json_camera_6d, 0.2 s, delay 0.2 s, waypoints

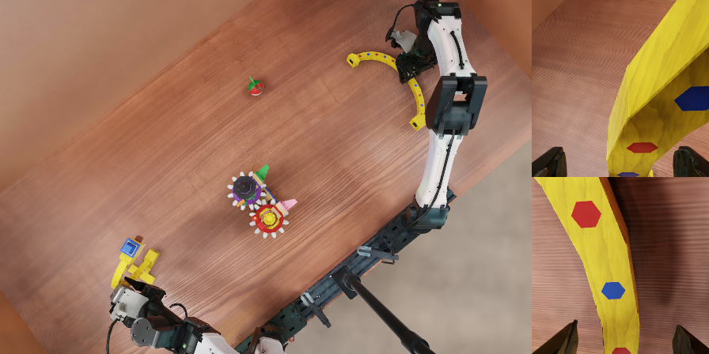R 408 -290 1275, 1 37 93, 86 -48 18, 49. L -344 273 1084, -79 -38 48, 51 -85 17, 49. Camera 1273, 0 -9 -100
{"right": {"position": [0.408, -0.290, 1.275], "rotation": [-0.514, -0.798, 0.316, 0.858, -0.480, 0.183], "gripper": 0.049}, "left": {"position": [-0.344, 0.273, 1.084], "rotation": [-0.345, -0.375, -0.860, 0.507, -0.846, 0.166], "gripper": 0.049}}

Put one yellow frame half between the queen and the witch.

{"right": {"position": [0.407, -0.289, 1.269], "rotation": [-0.508, -0.811, 0.289, 0.861, -0.483, 0.159], "gripper": 0.049}, "left": {"position": [-0.353, 0.265, 1.072], "rotation": [-0.312, -0.357, -0.881, 0.502, -0.849, 0.166], "gripper": 0.049}}
